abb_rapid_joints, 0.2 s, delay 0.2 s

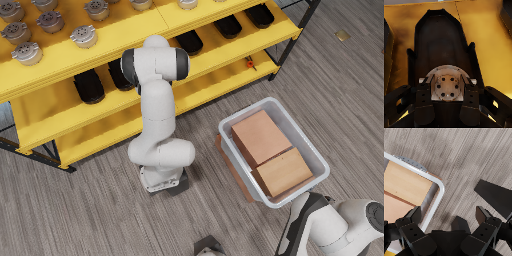R joints 17 -26 -9 -146 -4 120 26, 397 -198 280, 0 1 -100, -87 -50 -1, 85. L joints 61 29 9 -138 -13 208 -46, 172 850 85, 9 66 -75, 99 -14 -1, 40. Camera 4 -4 1167, 16 33 -93, 90 -44 0
T_ROB_R: MoveAbsJ [17.0,-26.0,-8.8,-145.8,-4.3,120.3,26.2], vmax, fine, tool0;
T_ROB_R: g_MoveTo 84.7;
T_ROB_L: MoveAbsJ [60.7,28.9,8.7,-138.1,-13.0,207.7,-46.3], vmax, fine, tool0;
T_ROB_L: g_MoveTo 39.8;

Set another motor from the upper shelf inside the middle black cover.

T_ROB_L: MoveAbsJ [61.0,29.0,8.5,-138.5,-12.8,208.3,-46.4], vmax, fine, tool0;
T_ROB_L: g_MoveTo 46.4;
